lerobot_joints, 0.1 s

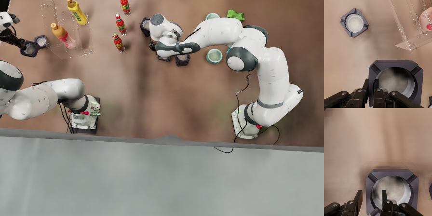R joints 42 47 18 -86 -18 129 75, 384 64 30, -3 -2 -100, -18 -98 3, 36. L joints 13 -27 33 -146 17 122 42, 270 827 238, -3 -1 -100, -14 -99 1, 12. Camera -202 12 1210, 18 1 -98, 6 -100 0
{"right_j1.pos": 42.3, "right_j2.pos": 47.3, "right_j3.pos": 17.7, "right_j4.pos": -86.0, "right_j5.pos": -17.5, "right_j6.pos": 128.5, "right_j7.pos": 75.2, "right_grip.pos": 41, "left_j1.pos": 12.5, "left_j2.pos": -26.6, "left_j3.pos": 33.0, "left_j4.pos": -146.2, "left_j5.pos": 17.2, "left_j6.pos": 121.5, "left_j7.pos": 42.1, "left_grip.pos": 13}

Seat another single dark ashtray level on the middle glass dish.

{"right_j1.pos": 42.5, "right_j2.pos": 47.0, "right_j3.pos": 17.3, "right_j4.pos": -86.9, "right_j5.pos": -18.0, "right_j6.pos": 130.7, "right_j7.pos": 75.6, "right_grip.pos": 40, "left_j1.pos": 12.5, "left_j2.pos": -26.7, "left_j3.pos": 33.0, "left_j4.pos": -146.2, "left_j5.pos": 17.2, "left_j6.pos": 121.5, "left_j7.pos": 42.1, "left_grip.pos": 0}
